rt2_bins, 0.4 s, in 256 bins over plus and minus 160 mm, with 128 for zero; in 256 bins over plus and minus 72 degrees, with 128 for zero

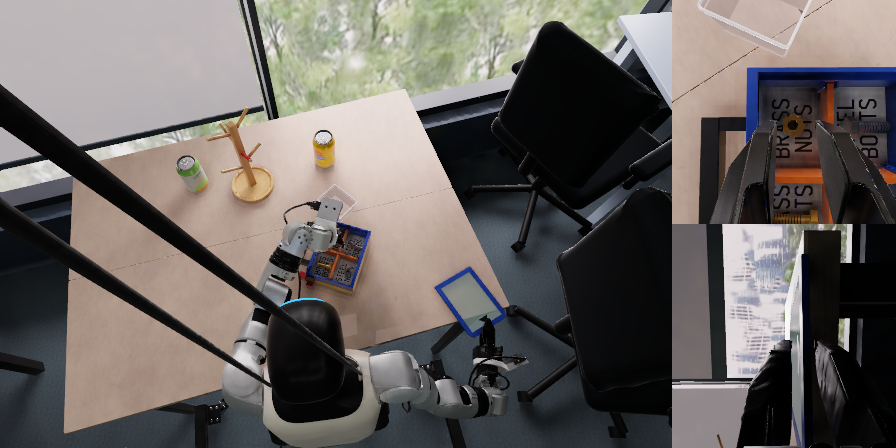R 122 -425 2, 96 -28 -1, 0 0 -100, 14. L 377 -60 106, 51 -23 -83, -41 -91 0, 22. Camera -87 -39 1041, 46 -3 -89, -11 -99 -2

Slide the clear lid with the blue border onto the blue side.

0 129 129 139 128 128 128 255 125 133 130 123 126 127 173
